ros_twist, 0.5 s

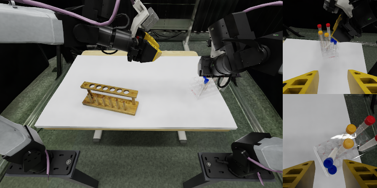R 283 -256 168, 72 -15 -68, -9 -99 12, 34. L 265 -56 253, 15 -92 -36, -99 -15 -1, 35. Camera -104 -18 466, 66 2 -75, 2 -100 -1

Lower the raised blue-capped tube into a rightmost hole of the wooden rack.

right_twist: {linear: {x: -0.023, y: 0.017, z: -0.032}, angular: {x: -0.23, y: -0.27, z: -0.01}}
right_gripper: {position: 0.034}
left_twist: {linear: {x: 0.000, y: 0.000, z: 0.000}, angular: {x: 0.00, y: 0.00, z: 0.00}}
left_gripper: {position: 0.034}
